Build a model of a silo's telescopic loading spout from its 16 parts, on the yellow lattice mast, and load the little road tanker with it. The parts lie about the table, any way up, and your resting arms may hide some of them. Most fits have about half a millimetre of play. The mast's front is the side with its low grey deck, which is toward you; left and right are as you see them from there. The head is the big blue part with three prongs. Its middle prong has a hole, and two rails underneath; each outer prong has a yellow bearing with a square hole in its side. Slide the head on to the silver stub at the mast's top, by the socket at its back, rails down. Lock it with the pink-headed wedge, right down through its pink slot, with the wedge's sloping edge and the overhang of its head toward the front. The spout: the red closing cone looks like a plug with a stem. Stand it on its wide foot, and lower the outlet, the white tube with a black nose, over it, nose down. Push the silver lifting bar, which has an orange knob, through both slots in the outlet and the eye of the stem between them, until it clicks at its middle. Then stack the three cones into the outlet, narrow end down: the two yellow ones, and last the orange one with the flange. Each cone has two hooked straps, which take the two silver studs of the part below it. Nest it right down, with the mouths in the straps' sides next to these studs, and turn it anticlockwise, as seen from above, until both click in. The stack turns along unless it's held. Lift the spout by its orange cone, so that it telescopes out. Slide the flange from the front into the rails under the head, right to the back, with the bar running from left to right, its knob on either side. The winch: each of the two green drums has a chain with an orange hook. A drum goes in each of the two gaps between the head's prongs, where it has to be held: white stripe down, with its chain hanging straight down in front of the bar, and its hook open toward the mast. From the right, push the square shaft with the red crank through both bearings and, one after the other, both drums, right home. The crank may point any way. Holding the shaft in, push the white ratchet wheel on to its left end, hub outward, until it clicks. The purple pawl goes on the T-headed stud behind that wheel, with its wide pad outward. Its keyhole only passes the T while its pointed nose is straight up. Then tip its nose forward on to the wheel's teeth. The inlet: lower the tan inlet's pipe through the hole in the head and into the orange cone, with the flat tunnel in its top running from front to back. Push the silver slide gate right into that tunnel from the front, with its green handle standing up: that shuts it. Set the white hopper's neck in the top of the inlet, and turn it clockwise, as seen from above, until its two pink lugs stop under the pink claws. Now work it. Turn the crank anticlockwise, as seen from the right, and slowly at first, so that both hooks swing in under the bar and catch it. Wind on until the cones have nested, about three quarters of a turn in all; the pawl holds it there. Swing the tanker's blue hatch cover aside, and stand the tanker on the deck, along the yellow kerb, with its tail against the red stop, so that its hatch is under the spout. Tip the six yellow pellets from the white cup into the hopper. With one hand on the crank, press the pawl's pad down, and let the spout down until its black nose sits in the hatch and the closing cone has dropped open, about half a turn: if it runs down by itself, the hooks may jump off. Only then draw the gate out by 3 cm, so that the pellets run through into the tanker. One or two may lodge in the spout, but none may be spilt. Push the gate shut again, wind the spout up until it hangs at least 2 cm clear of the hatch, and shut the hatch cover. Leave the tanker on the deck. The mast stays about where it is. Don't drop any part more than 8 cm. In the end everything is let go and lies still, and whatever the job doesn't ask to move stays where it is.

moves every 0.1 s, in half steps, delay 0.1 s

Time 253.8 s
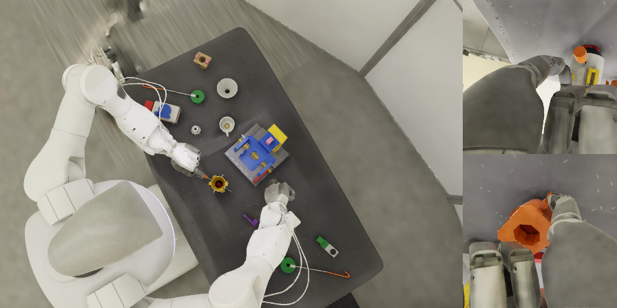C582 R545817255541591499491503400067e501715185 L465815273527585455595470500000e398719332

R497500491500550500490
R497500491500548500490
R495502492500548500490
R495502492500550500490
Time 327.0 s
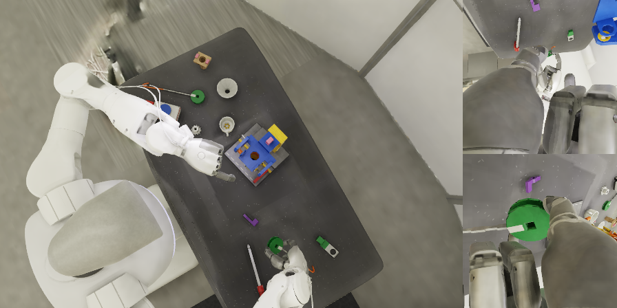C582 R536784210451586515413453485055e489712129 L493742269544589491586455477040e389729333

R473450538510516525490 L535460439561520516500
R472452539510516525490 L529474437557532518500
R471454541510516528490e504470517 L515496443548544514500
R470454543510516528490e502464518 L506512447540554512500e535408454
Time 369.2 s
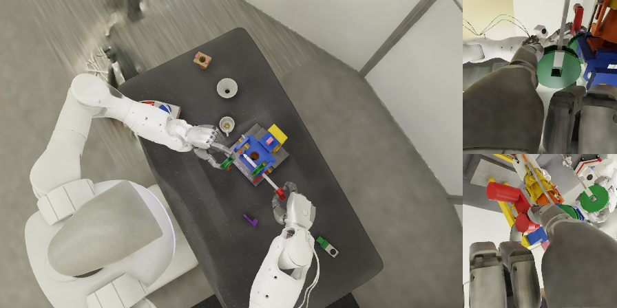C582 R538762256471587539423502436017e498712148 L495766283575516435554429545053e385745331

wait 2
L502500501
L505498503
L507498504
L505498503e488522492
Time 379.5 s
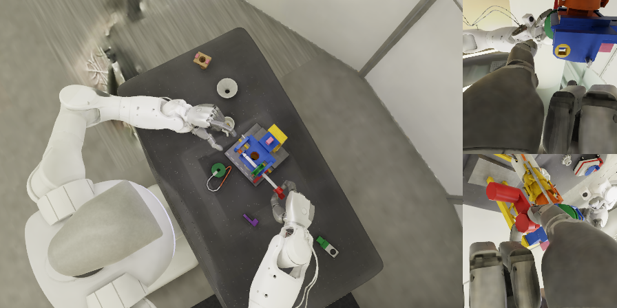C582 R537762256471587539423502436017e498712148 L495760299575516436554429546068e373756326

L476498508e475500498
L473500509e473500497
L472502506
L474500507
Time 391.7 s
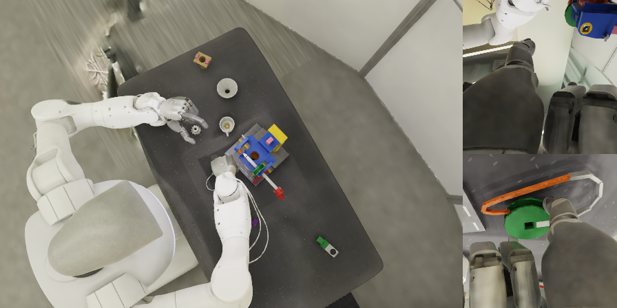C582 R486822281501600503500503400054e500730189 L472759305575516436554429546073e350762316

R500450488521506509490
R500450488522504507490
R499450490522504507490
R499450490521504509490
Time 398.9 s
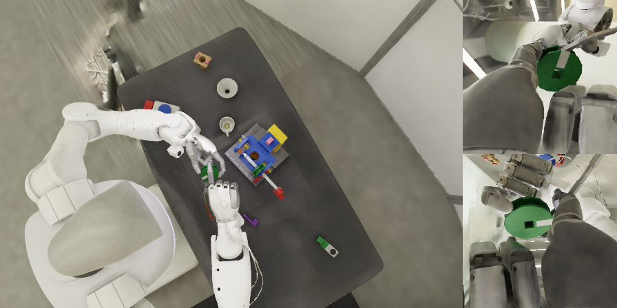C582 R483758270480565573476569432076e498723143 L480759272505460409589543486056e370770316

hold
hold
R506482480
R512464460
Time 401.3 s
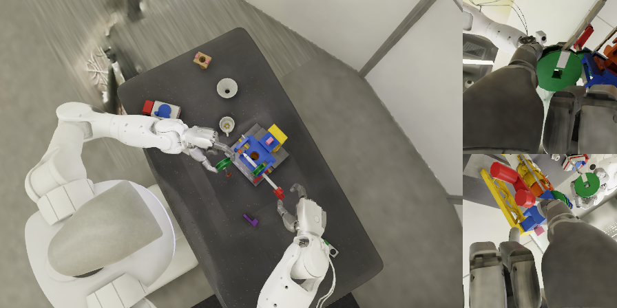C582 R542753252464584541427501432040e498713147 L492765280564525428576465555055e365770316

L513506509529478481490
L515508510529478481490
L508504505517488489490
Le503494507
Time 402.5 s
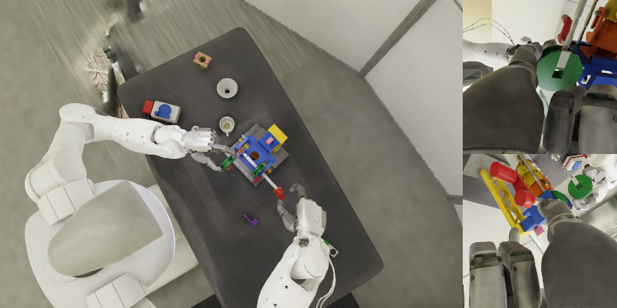C582 R542753252463584541427501432040e498713147 L495766281578529445561443556055e367771315

hold
hold
R498508503 L502498501
R494514506 L502496501
R493518507 L502496501
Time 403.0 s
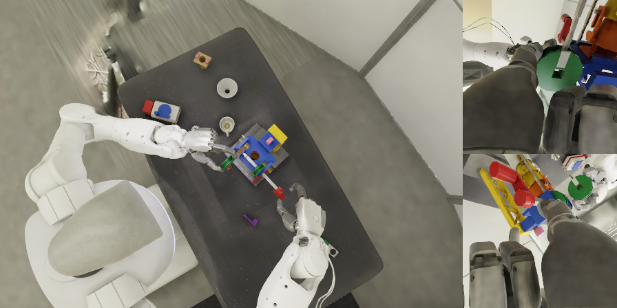C582 R541754252463584541427501432040e498713147 L495766282578529445560443556055e367770316

R494516506 L502496501
R494514506 L502496501
R498510503
R498508503 L503498499
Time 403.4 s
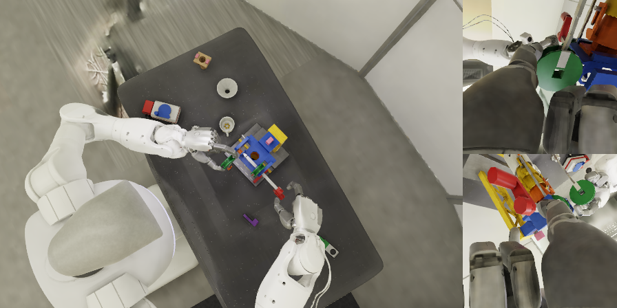C582 R540757254463584541427501432040e498714147 L496765282578529445560443556055e367770316

R496510502 L503496499
R496510502
R498510503 L502498501
R498510503
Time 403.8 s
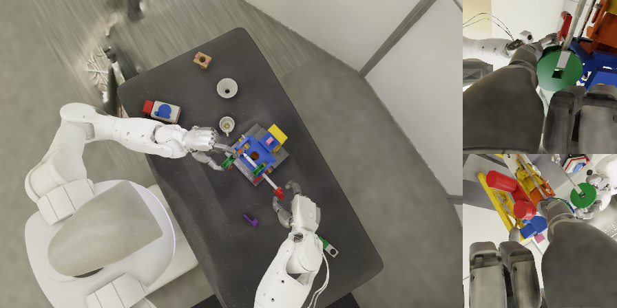C582 R539758254463584541427501432040e499714148 L496764282578529445560443556055e367770316

R499508502 L502498501
R499508502
R498508503 L502498501
R496508502
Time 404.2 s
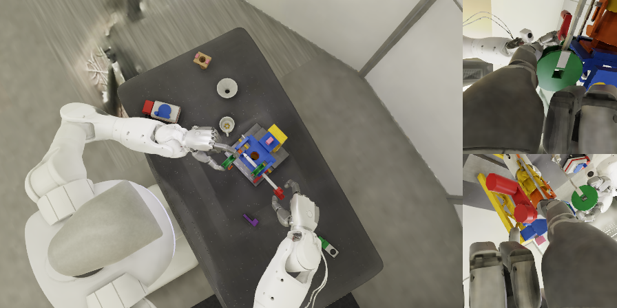C582 R538760255463584541427501432040e499715148 L496764282578529445560443556055e368770316

R497506501 L500498500
R500506500 L502496501
R499508502 L502496501
R499508502 L502496501
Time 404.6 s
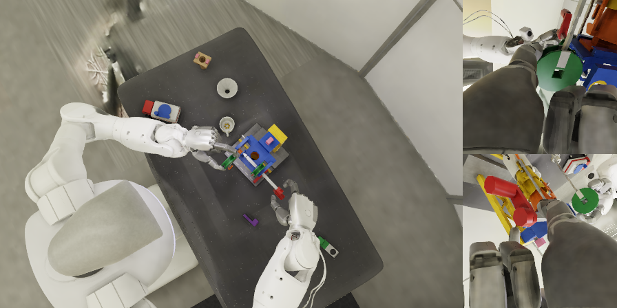C582 R538761256463583541427501432040e499715148 L497763282578529445560443556055e368770316

R499508502 L503496499
R499508502 L503496499502500501490
R499506502 L502496501
R500504500498502499461
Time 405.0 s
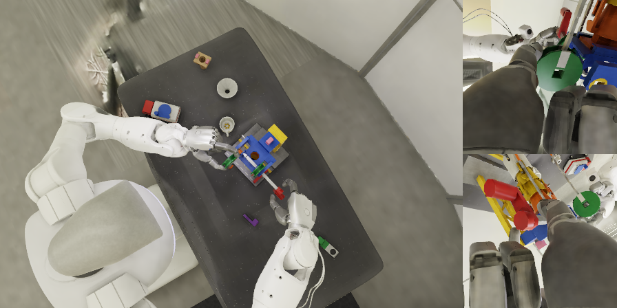C582 R537762256463583541427501432040e499715148 L497762282578529445561443556055e368770316

R501502498498502499461
R501502498500500500484
R501502498500500500484
R500500500500500500484
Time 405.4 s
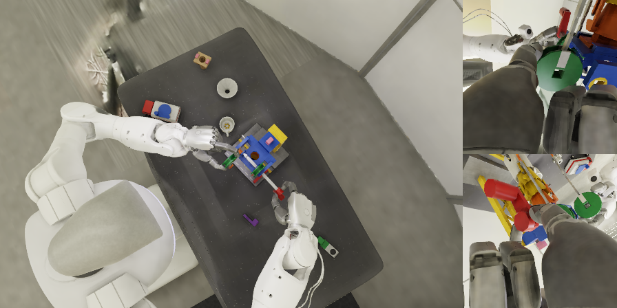C582 R537762256464584541426501432019e499715148 L497762282578529445561443556055e368770316

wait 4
L502500501
L505500503
L507500504
L503500502
L503500502
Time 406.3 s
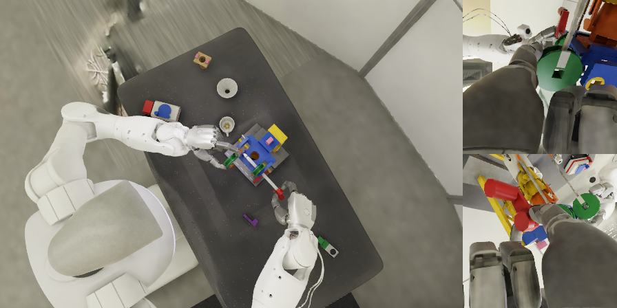C582 R537762256464584541426501432019e499716148 L498762283578529445561443556055e369770316

L504498505
L506498506498500499490
L503500502
L503500502
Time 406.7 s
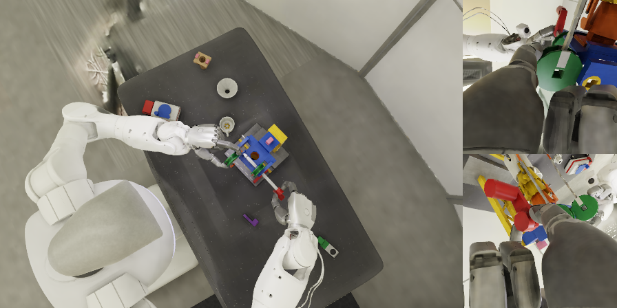C582 R537762256464584541426501432019e499716148 L499762284578529445561443556055e370770316

L504498505
L507498504
L507500504
L505500503
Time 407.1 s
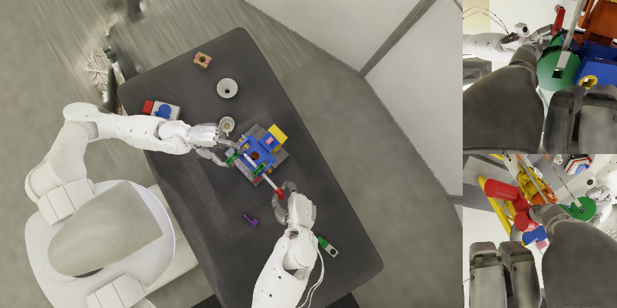C582 R537763256464584541426501432019e499716148 L500762285578529445560443556055e371770316

L504500505
L506500506
L507500504
L505500503
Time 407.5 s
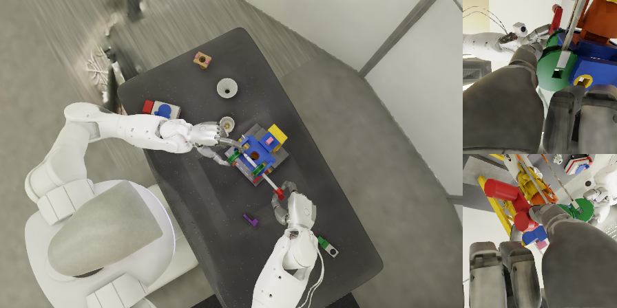C582 R537763256464584541426501432019e499716148 L501762286578529445560443556055e371770316

L505500503
L506500506
L506500506
L505500503
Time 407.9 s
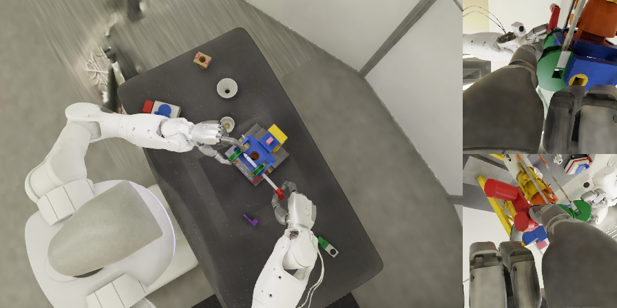C582 R537763256464584541426501432019e499716148 L502762287578529445560443556055e372771316

L505500503
L505500503
L507500504
L506500506
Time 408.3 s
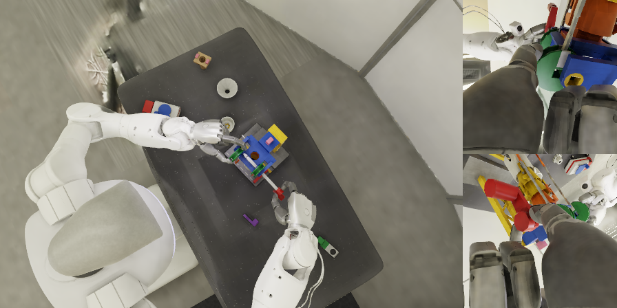C582 R537763256464584541426501432019e499716148 L503762288578529445560443556055e373771316

L504500505
L505500503
L507500504
L507500504
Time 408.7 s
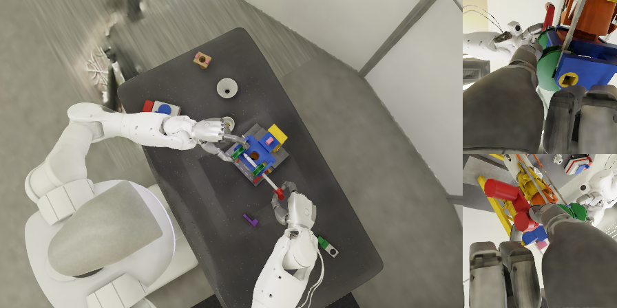C582 R537763256464584541426501432019e499716148 L504762289578529445560443556055e374771316

L505500503
L504500505
L506500506
L507500504
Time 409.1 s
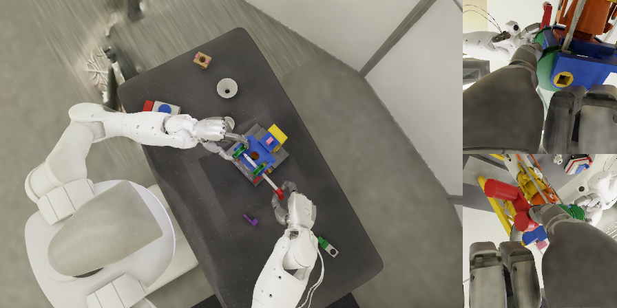C582 R537763256464584541426501432019e499716148 L505762290578529445560443556055e375771316

hold
hold
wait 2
R500498500498500496490
R499496502497500493490
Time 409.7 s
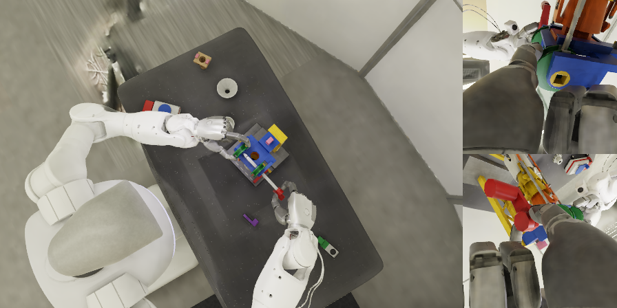C582 R537762256464584541426502432019e499715148 L506762291578529445560443556055e376771316

R499496502
R498496503499500494490
R497496505499500494490
R497498505
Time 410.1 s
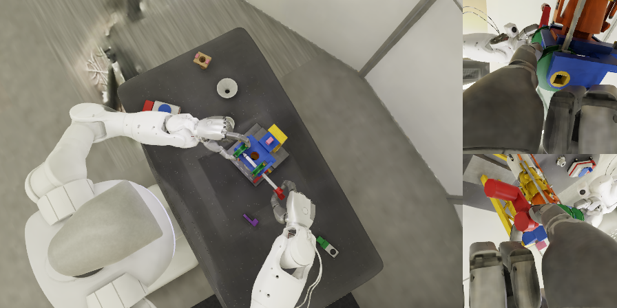C582 R537762257468586539427503432019e499715148 L506762291578529445560443556055e376771316

R497498505
R497498505
R496500507
R495500508
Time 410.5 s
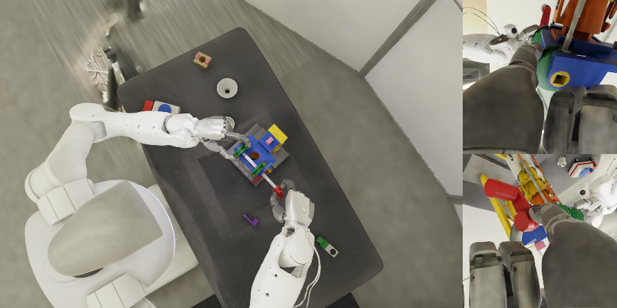C582 R536761258468586539427504432019e499714148 L506762290578529445560443556055e376771316

R496500507
R496500507
R494500506
R494500506
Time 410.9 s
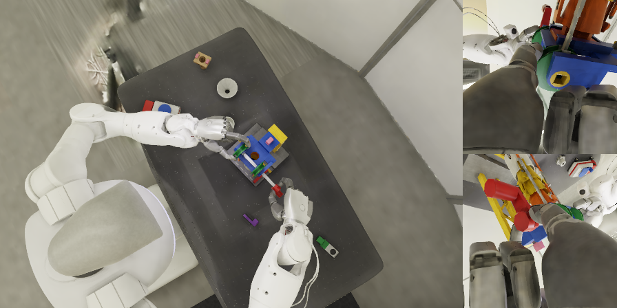C582 R535761259468586539427504432019e499714149 L506762290578529445560443556055e376771316

R496498507
R496498507
R494500506
R496500507
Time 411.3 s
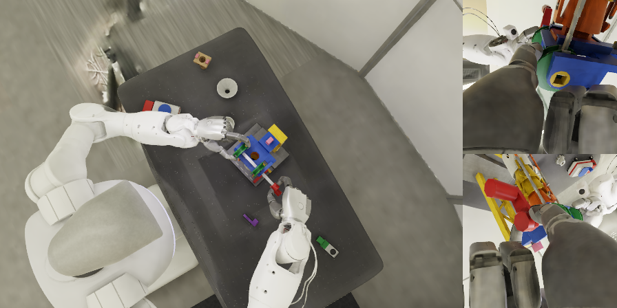C582 R534761260468586539427504432019e499714149 L506762290578529445560443556055e376771316

R497500505
R497500505
R496498507
R494498506
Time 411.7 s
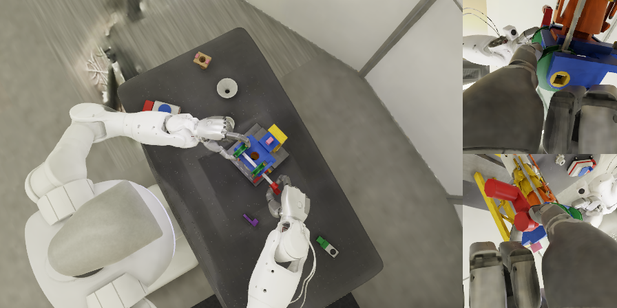C582 R533761261468586539427504432019e499714150 L506762290578529445560443556055e376771316

R494500506
R496500507
R495498508
R496500507
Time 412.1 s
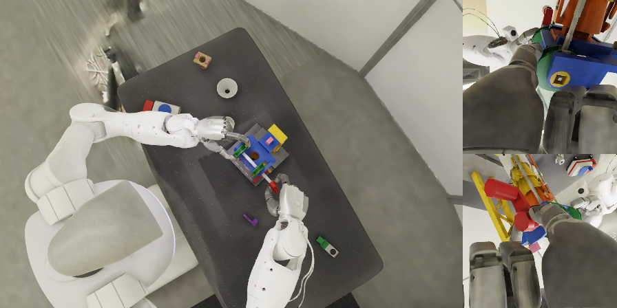C582 R532761262468586539427504432019e499714150 L506762290578529445560443556055e376771316

R496500507
R494498506
R494498506
R496500507
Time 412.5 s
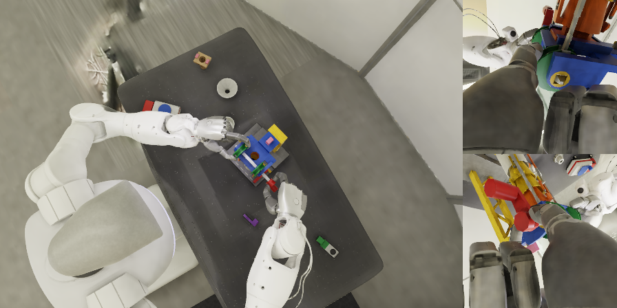C582 R531761263468586539427504432019e500714151 L506762290578529445560443556055e376771316

R495500508
R493500507
R494500506
R496498507
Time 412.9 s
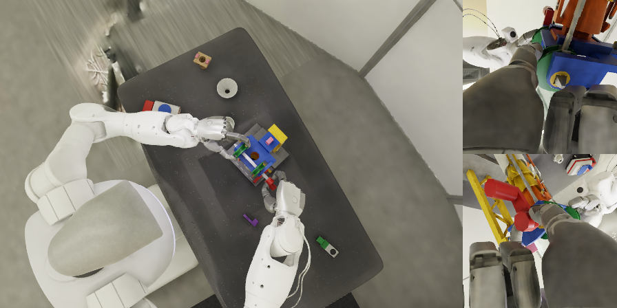C582 R530761265468586539427504432019e500714151 L506762290578529445560443556055e376771316

R496498507
R497500505
hold
hold
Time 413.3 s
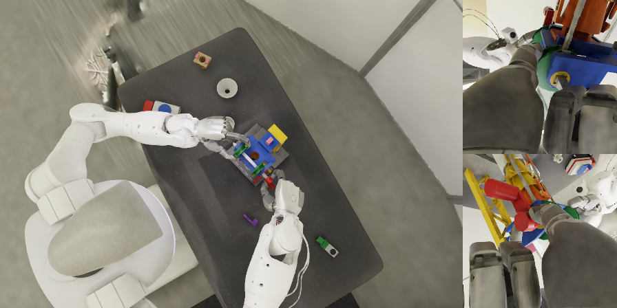C582 R529761266468586539427504432019e500714152 L506762290578529445560443556055e376771316

hold
hold
R500498500501500498518 L500500500500500500517
R500498500501500498518 L500500500500500500517
R500500500500500500516 L500500500500500500516
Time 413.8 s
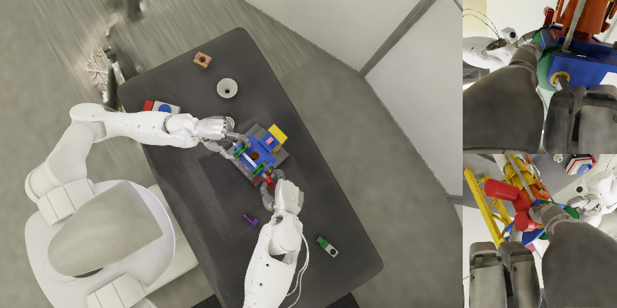C582 R529761266469586539427504432024e500714152 L506762290578529445560443556060e376771316

hold
hold
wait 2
R509488489 L479492515
R519478479 L458484528
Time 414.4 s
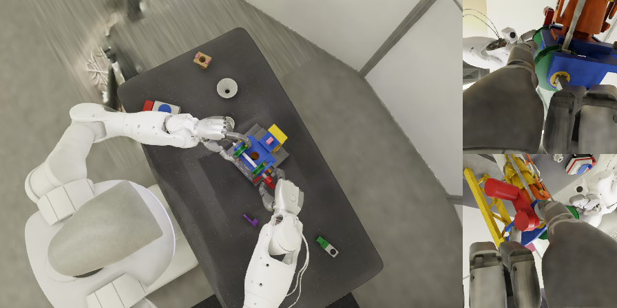C582 R529761265469586539427504432032e500714152 L505761291578529445560443556066e375770317

R519484479507502514493 L454486534
R515494481515504529493 L455488533
R514504483518506538487 L473496520502500501479
R514504485522508543491 L490504508502500504479
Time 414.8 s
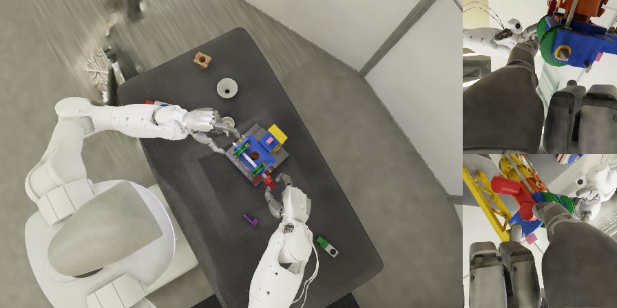C582 R532758261458578546425498434024e499716149 L497758297578529445561443556062e367766319

R511508486521508545489 L496504502502500504471
R510510488521508545493 L496504502502500504482
R496512502522508543490 L496506502503500502475
R484516514521508542495 L495506504503500502483
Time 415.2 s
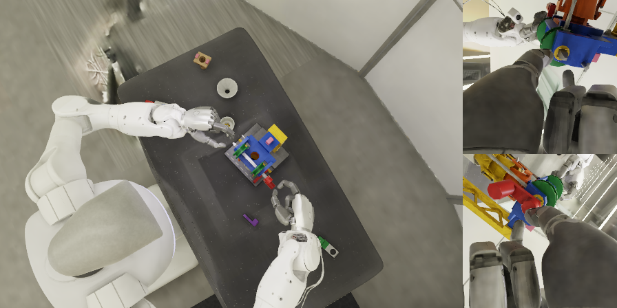C582 R534759259439552560424484437003e500722149 L495759298577531445562444555021e365764321

R483510515511504524500 L480530516515500517495
R487504513504500505500 L465556525529500533500
R495500508 L453574536538500541512
L448582540542500546511
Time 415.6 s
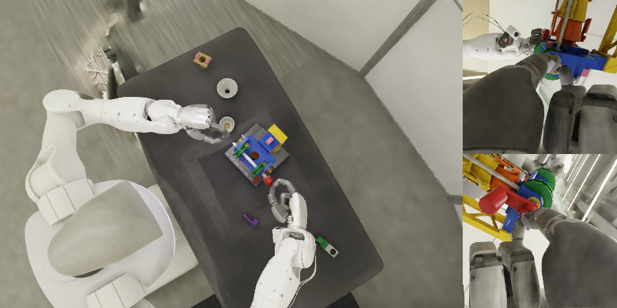C582 R531761262434538565425477438000e500726150 L490767301570551451571447547009e360757324

L445584541542500549516
L445582541542500549512e482442517
L445582541543500547517
L447580542543500547512
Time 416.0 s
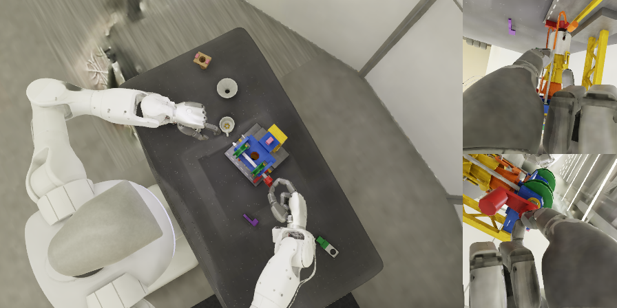C582 R531761262434538565425478437000e500726150 L479786309545585473587464532029e355745327

L445582541542500546508
L448582540542500546500
L448582540542500549500
L449580538542500546500
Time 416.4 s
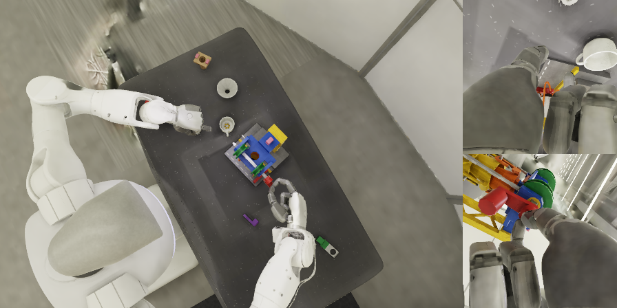C582 R531761262434538565425478437000e500726150 L467804318511599503596488524038e357744328

L471546519524500525500
L493510503506500506500
hold
hold
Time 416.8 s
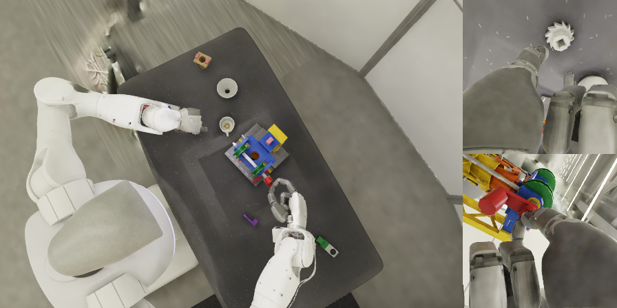C582 R531761262434538565425478437000e500726150 L462812322496598517597500523038e360746328

hold
R496500502
R494500506
R494500506
R497500505
R497500505
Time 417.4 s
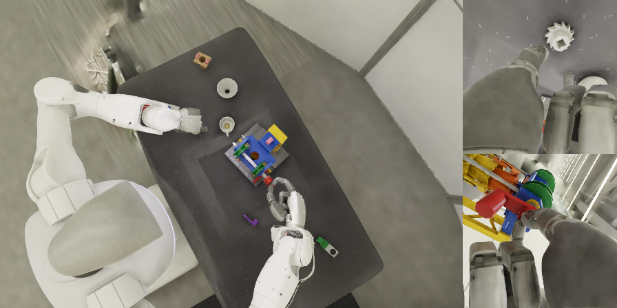C582 R530761263434538565425478437000e500726150 L462812322496598517597500523038e360746328

R496500507
R494500506
R494500506
R494500506
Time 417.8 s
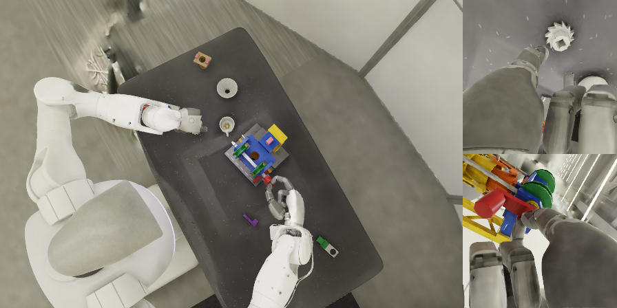C582 R529761264434538565425478437000e500726150 L462812322496598517597500523038e360746328

R494500506
R496500507
R497502505
R495502504
